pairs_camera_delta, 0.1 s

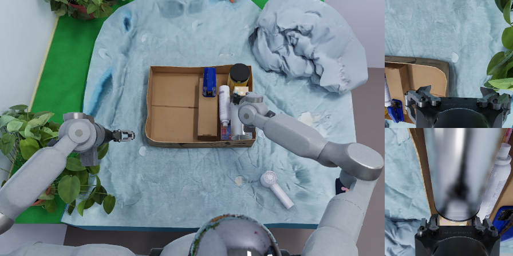R 202 -139 1377, -1 -30 95, -100 -2 -2, 56. L -248 33 1168, 21 6 98, -98 6 21, 101. Camera 1302, 0 -40 -92

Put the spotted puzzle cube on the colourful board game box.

R: position x=+0 y=+1 z=+1 rotation rx=+0.1 ry=+0.0 rz=+0.0 grip=-11 | L: position x=+0 y=+0 z=+0 rotation rx=+0.0 ry=+0.1 rz=+0.0 grip=+1
